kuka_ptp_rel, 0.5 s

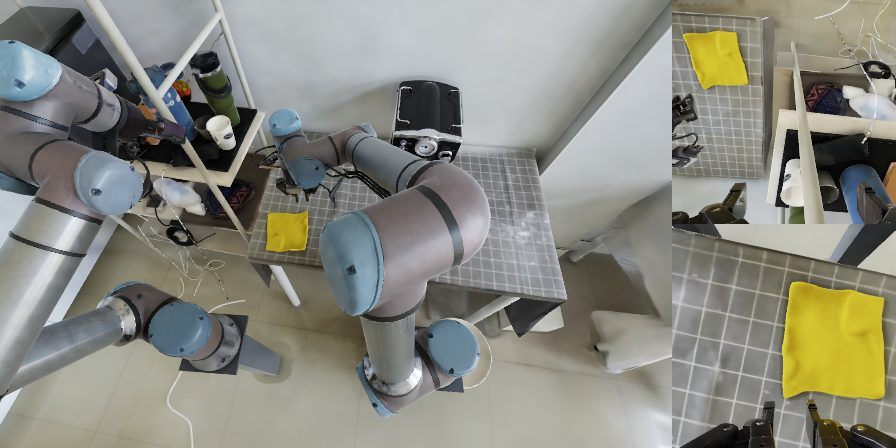R joints 119 -71 100 -118 -90 23, 441 91 123, 0 0 -100, -12 99 0, 28. L joints 72 -127 112 -103 -81 -15, 377 361 434, 49 -1 -87, 1 100 0, 88. Camera -107 -86 930, 49 6 -87, 7 -100 -4

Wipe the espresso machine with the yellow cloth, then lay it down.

R: PTP_REL {A1 -0.02, A2 6.65, A3 4.40, A4 -11.08, A5 0.01, A6 0.52}
L: GRIP(87.6)
